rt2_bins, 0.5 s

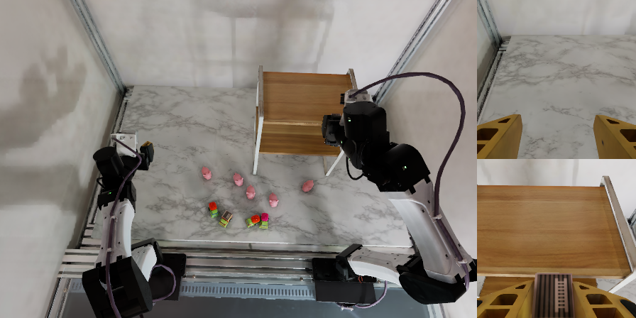R 307 -198 412, 86 2 -51, 2 -100 0, 25. L 336 368 212, 93 -2 -36, -2 -100 0, 49. Camera -127 47 978, 48 0 -88, 3 -100 2

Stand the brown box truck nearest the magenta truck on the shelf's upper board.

0 153 130 128 128 126 130 217 128 128 128 128 128 128 117
